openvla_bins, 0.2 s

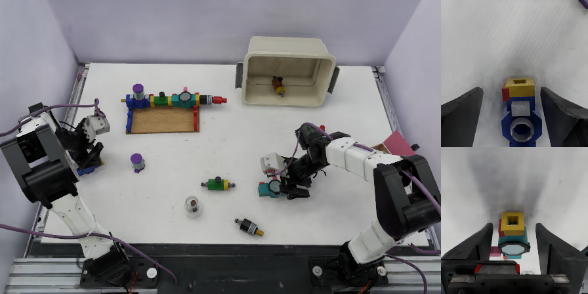R 202 120 1012, -50 49 71, 8 85 -53, 63. L -395 21 1058, 50 13 86, 54 73 -42, 63. Camera 954, 1 -52 -85

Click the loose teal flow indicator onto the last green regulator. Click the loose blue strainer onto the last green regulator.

128 128 128 128 128 128 172 128 129 128 129 128 128 172
